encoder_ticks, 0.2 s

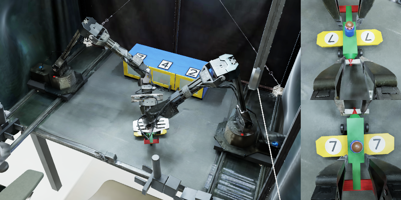R joints 33 19 19 -30 58 113, -139 -103 38, 38 19 -90, 48 -88 1, 28. L joints 11 36 3 114 -56 -66, -64 -58 42, -69 -38 -62, -48 88 0, 25. Camera -963 -468 1076, 67 30 -68, 41 -91 0
2425,2263,2263,1705,2711,3337,28,2176,2452,2086,3346,1416,1303,25

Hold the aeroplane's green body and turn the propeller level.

2423,2264,2261,1702,2704,3339,0,2178,2450,2091,3345,1421,1306,26
